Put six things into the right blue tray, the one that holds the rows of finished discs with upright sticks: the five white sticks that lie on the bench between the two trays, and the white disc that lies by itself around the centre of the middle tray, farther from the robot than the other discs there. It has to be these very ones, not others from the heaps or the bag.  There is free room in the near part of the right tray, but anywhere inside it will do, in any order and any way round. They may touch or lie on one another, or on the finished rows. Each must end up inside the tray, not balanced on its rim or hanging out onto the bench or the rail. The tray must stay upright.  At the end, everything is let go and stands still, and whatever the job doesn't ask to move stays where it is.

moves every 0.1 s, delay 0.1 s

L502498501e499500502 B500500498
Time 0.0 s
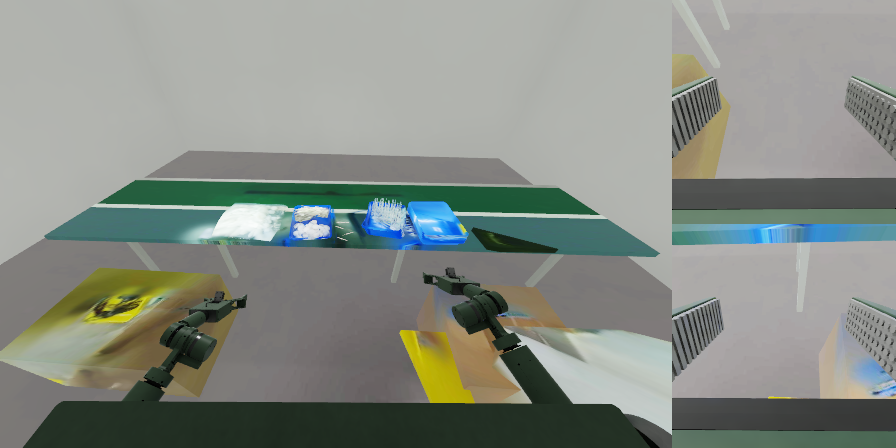C539 R607687393500566575600503498086e614643253 L399703379500567574600501499087e392646240 E500539

L507494505498502499500e496499509
L514489510497504498500e491498519
L521482512496506498500e487496525
L527477511494510499500e484494533
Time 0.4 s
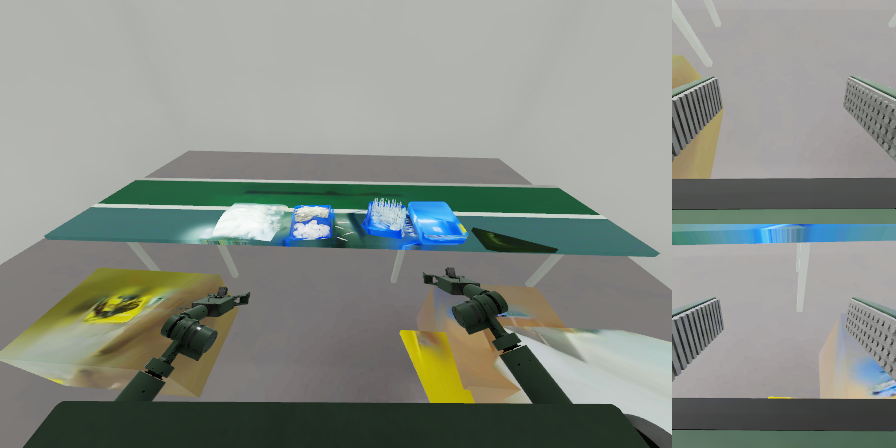C539 R607687393500566575600503498086e614643253 L405699382506571570600498493086e389644247 E500539

L532472508493513499500e482490538
L535469501491515500500e480486542
L536468492490518503500e478482545
L532466483489521505500e477477545
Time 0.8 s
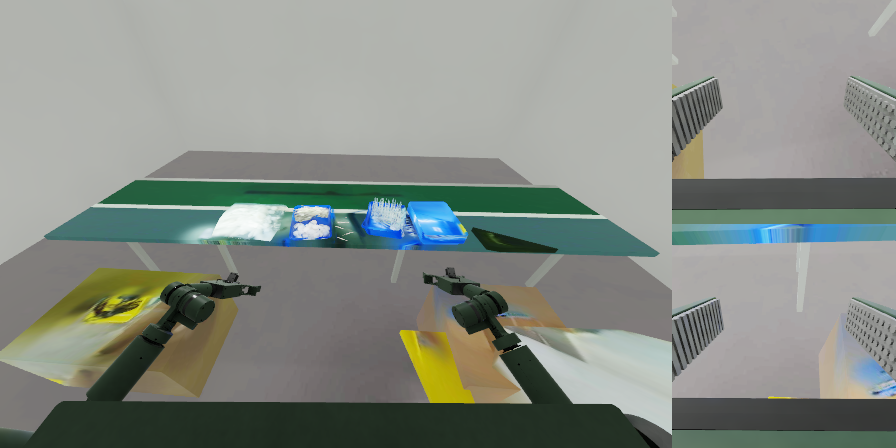C539 R607687393500566575600503498086e614643253 L421687380520581555595497470086e380638264 E500539

L525466472488524507500e477473544
L514467464488525509500e477470540
L502469457488524512500e478467536
L491470454488524513500e479466532
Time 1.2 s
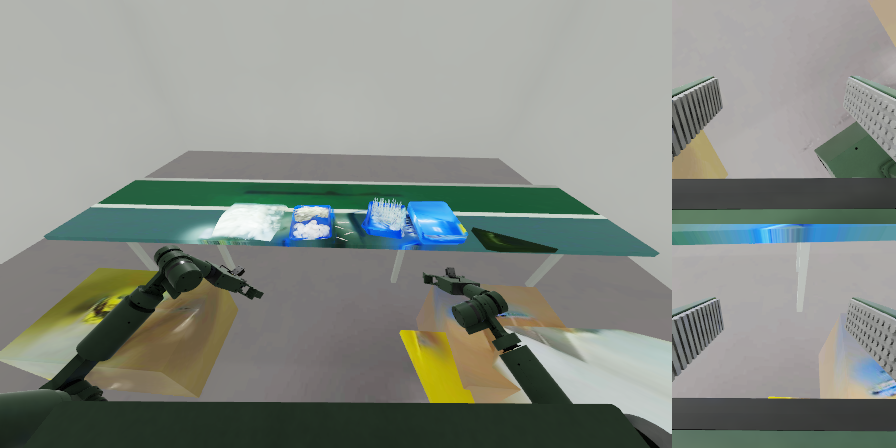C539 R607687393500566575600503498086e614643253 L427673363524593528577499437086e371626281 E500539

L481471454489523514500e481466528
L473473457490521514500e483468523
L470476463491518513500e486471518
L472478471493514512500e489475514
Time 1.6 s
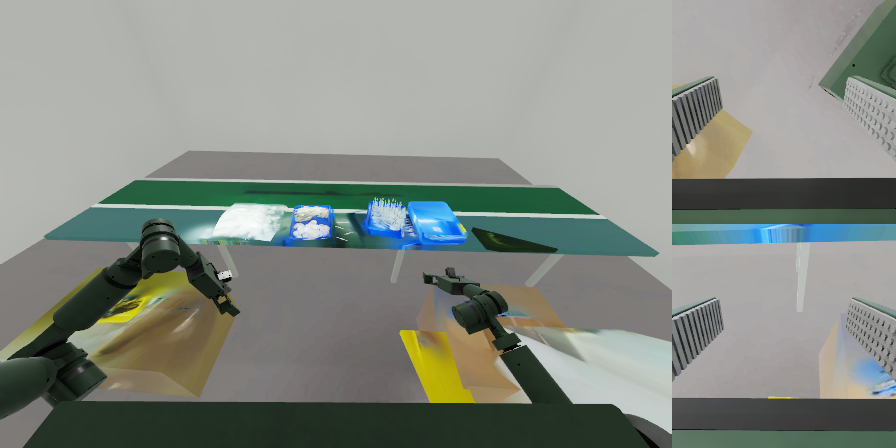C539 R607687393500566575600503498086e614643253 L416662343508599506552501415086e364613292 E500539

L478483479494510509500e492481510
L487490489497506504500e495490505
L495496497e498497501
hold
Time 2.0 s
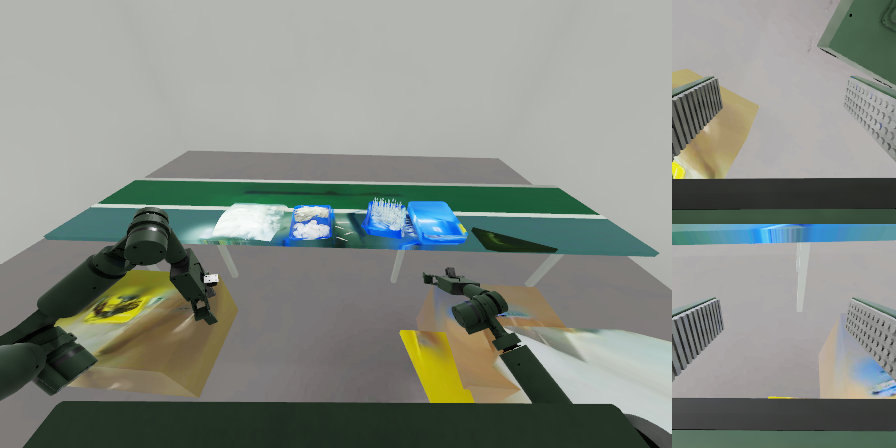C539 R607687393500566575600503498086e614643253 L410657337500600500543500410086e361607295 E500539

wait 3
B505500497
B510499495
B515499493
B518498492
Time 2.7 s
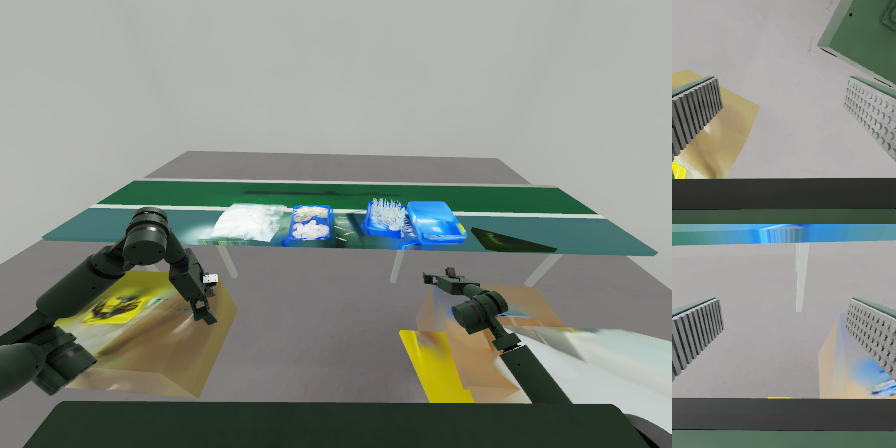C539 R602685395499566575600503498086e610641255 L405655338500600500544500410086e357605296 E500539

B519498492
B519497492
B519497492
B519497492
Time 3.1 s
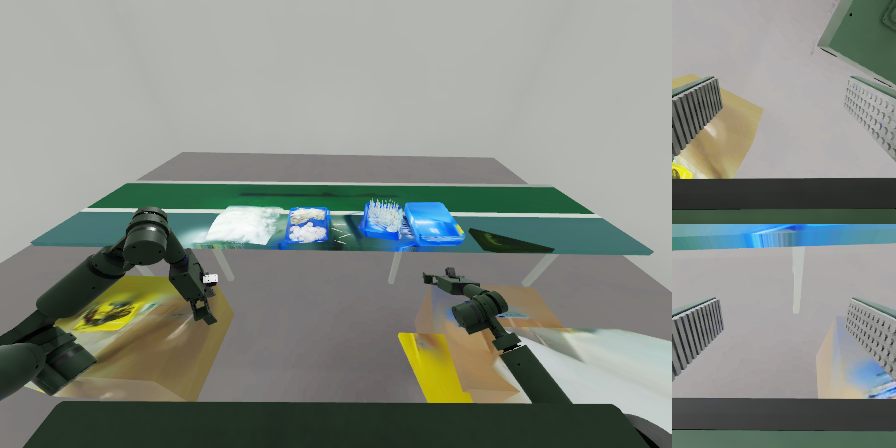C539 R603686396499566575600503498086e610642255 L406656339500600500543500410086e357606297 E500539

B519497492
B519497491
B519498491
B520498491
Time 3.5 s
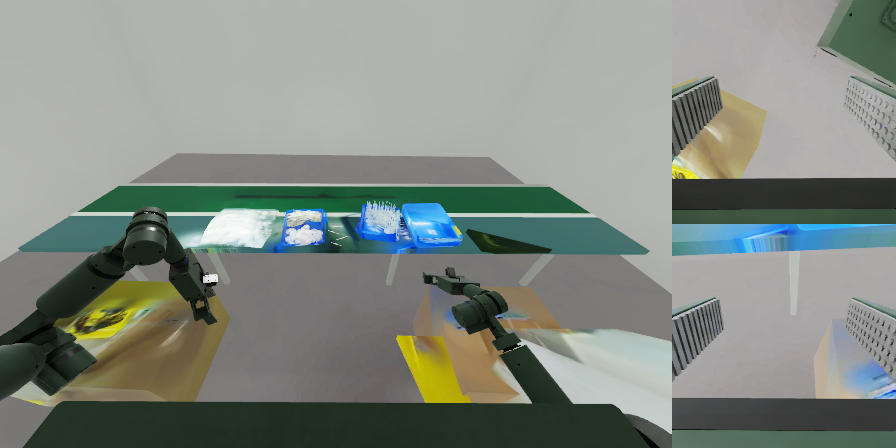C539 R605687393499566575600503498086e612643253 L408657336500600500543500410086e359607294 E500539

B520498491
B520497492
B519497492
B519497492
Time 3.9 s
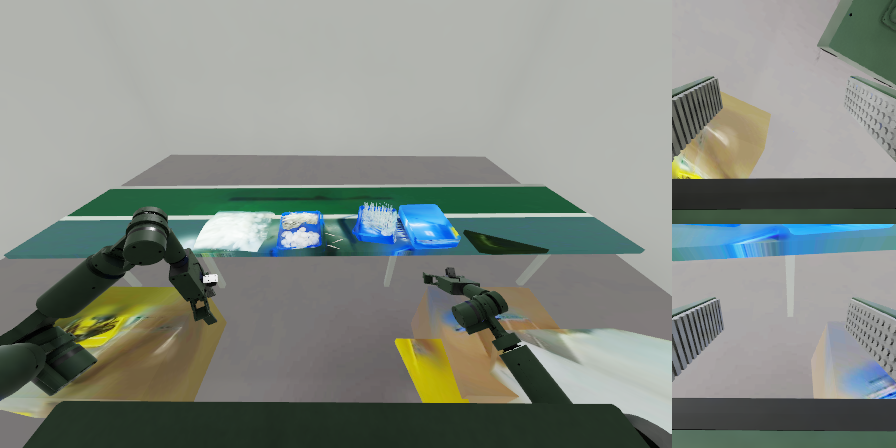C539 R604688392499566575600503498086e611644251 L407658334500600500544500410086e358608292 E500539

B519497492
B519497492
B519497492
B519497491
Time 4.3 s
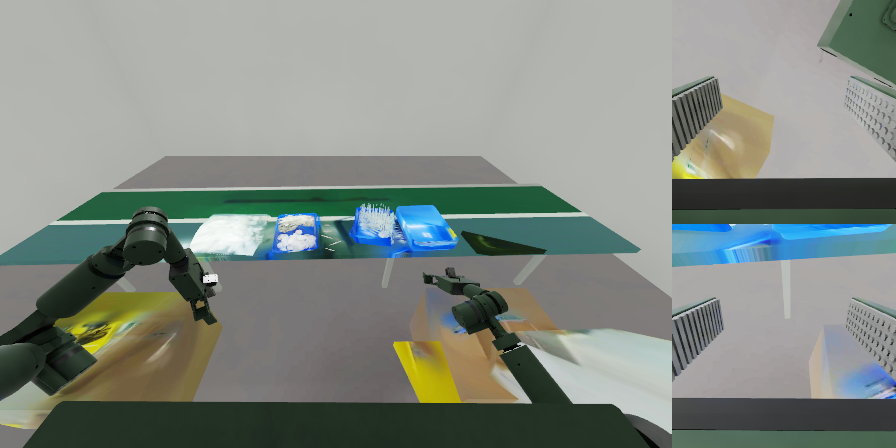C539 R604684395500566575600503496086e610640255 L406654341500600500542500409086e357604299 E500539

B519497491
B519498491
B520498492
B520498492
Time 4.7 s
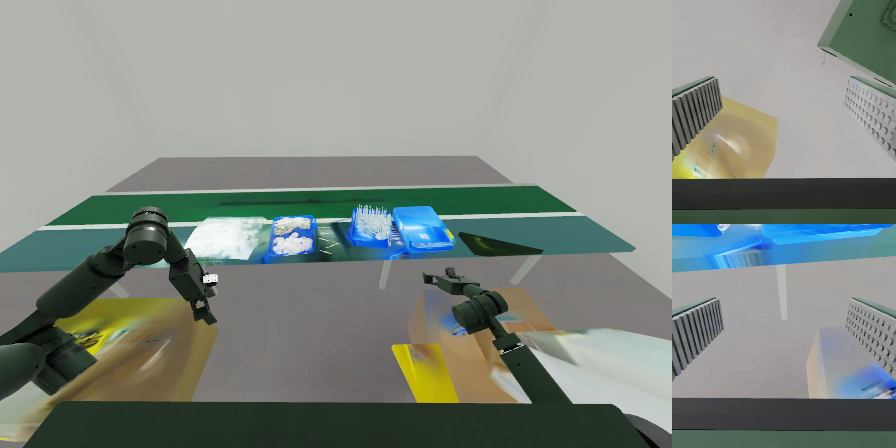C539 R601688391500566575600503497086e607644251 L403658336500600500543500410086e354608294 E500539

B520497492
B519497492
B519497492
B519497491
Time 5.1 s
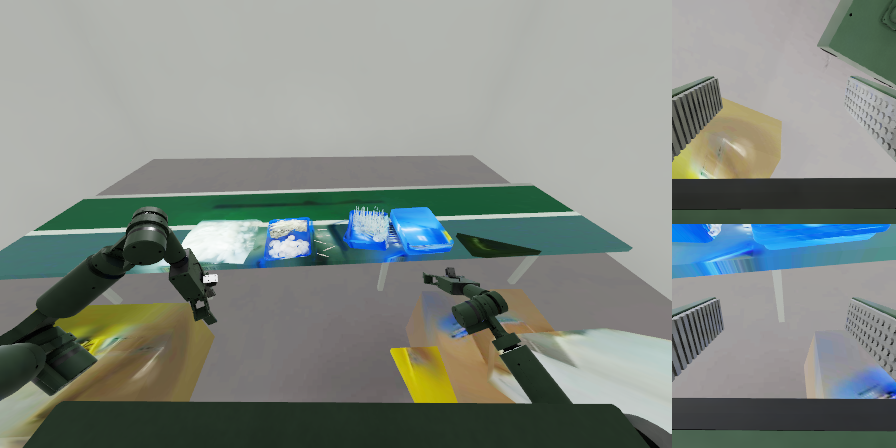C539 R605685393500566575600503497086e612641253 L408655337500600500543500410086e359605295 E500539

B519497491
B520497491
B520498491
B520498492
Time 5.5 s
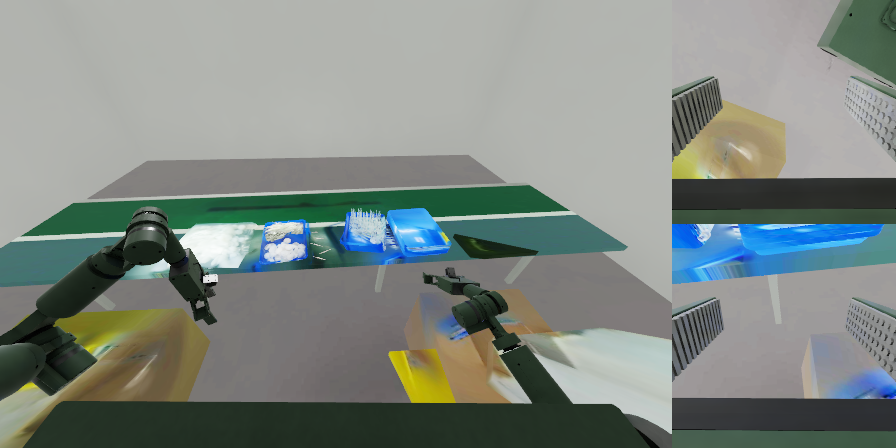C539 R608682397498566575600503500086e617638257 L412652337500600500545500411086e364602294 E500539

B519498492
B519497492
B519497492
B519497492
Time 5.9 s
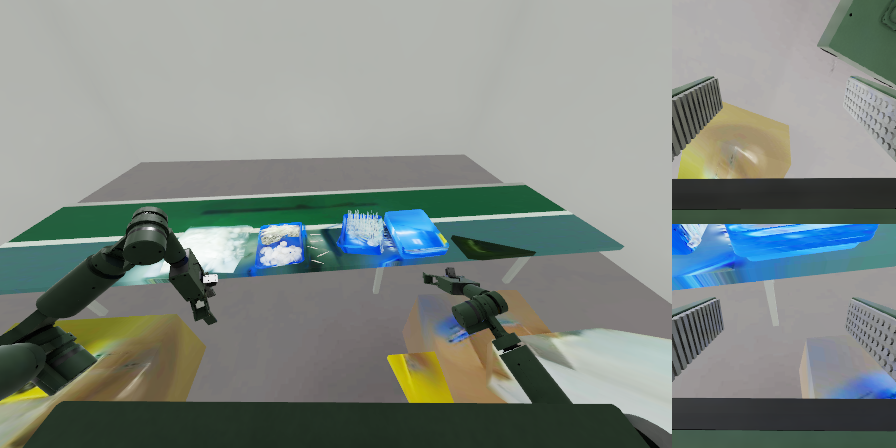C538 R604682396500566575600503498086e611638256 L407652340500600500543500410086e358602298 E500539

B519497491
B519497491
B519498492
B520498492
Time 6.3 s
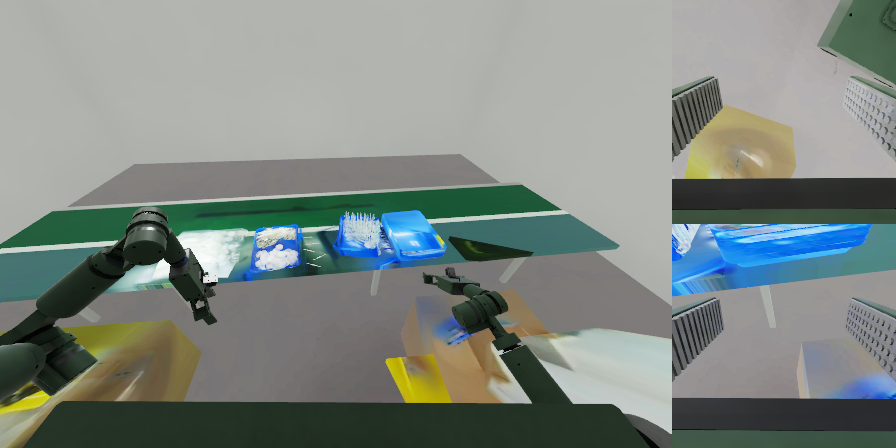C539 R605686395500566575600503497086e611642255 L407656340500600500543500410086e358606298 E500539

B520498492
B520497492
B520497491
B519497491
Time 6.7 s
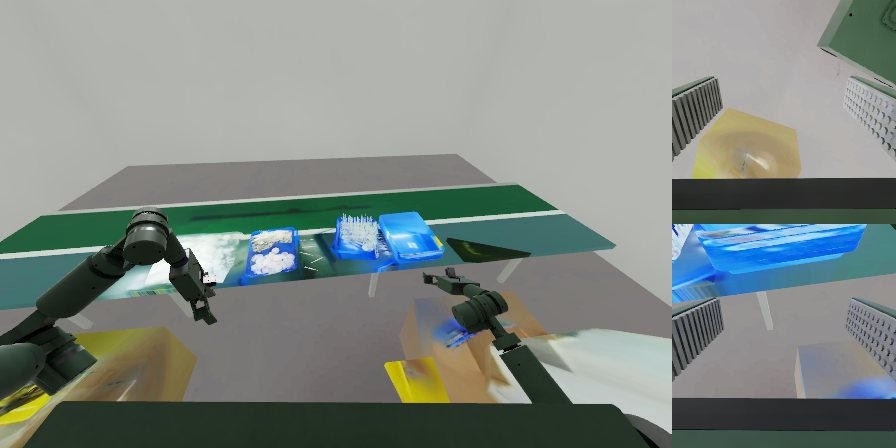C539 R606690394499566575600503498086e614646254 L409660337500600500544500410086e361610294 E500539

B519497491
B519498492
B519498492
B519498492
